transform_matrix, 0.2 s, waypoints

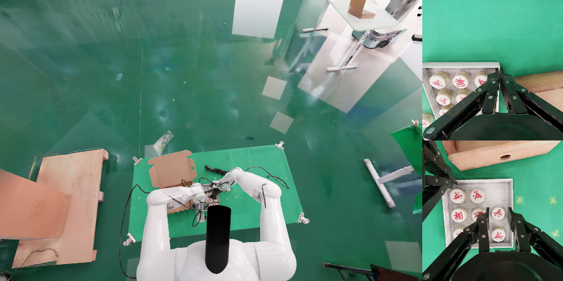R 386 11 39, 1 36 -93, 100 -2 0, 31. L 300 74 18, -3 1 -100, 0 100 1, 2. Camera 55 0 1442, 48 -2 -88, -7 -100 -2
right matrix: 0.016 1.000 0.008 0.386 0.933 -0.018 0.359 0.011 0.359 0.001 -0.933 0.039; gripper: 0.031
left matrix: -0.999 0.002 -0.032 0.300 0.001 1.000 0.006 0.074 0.032 0.006 -0.999 0.018; gripper: 0.002

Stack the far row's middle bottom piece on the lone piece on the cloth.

right matrix: 0.015 1.000 0.006 0.386 0.935 -0.016 0.355 0.011 0.355 0.001 -0.935 0.030; gripper: 0.030
left matrix: -1.000 0.002 -0.031 0.300 0.002 1.000 0.005 0.074 0.031 0.005 -1.000 0.019; gripper: 0.000
